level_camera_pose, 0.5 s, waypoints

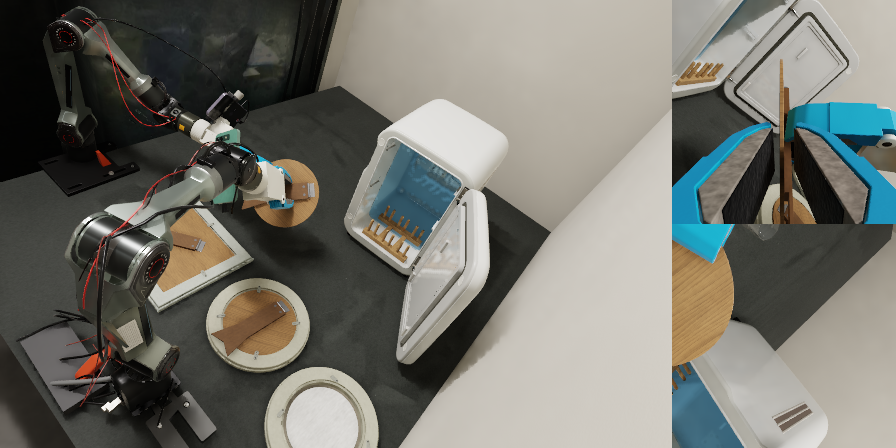R 54 657 736, 42 66 63, -24 -59 77, 37. L 3 647 793, 90 1 -44, -30 -71 -63, 12. Camera 863, 19 69 70, 96 -27 0
R514664434542566563476441577037 L501662448590501456470429437012

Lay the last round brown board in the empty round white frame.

R514664434542566563476441577020 L498661449590501457470429436040
